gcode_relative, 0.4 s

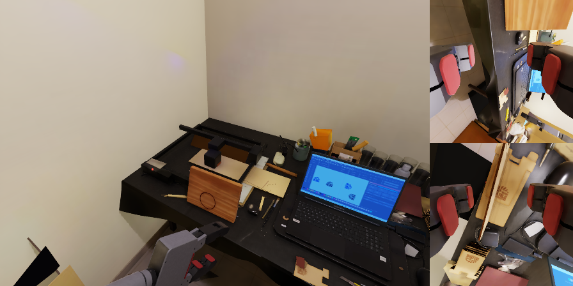R 440 -846 59, 0 0 -100, 4 100 0, 106. L 529 1 101, 61 -55 -57, 43 -38 82, 106. Base. Camera 130 1 802, 83 0 -56, 0 -100 -1

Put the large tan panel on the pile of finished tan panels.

T1 G91 G1 X8.4 Y2.4 Z2.6 A-0.5 B-0.1 C9.1 S106.0
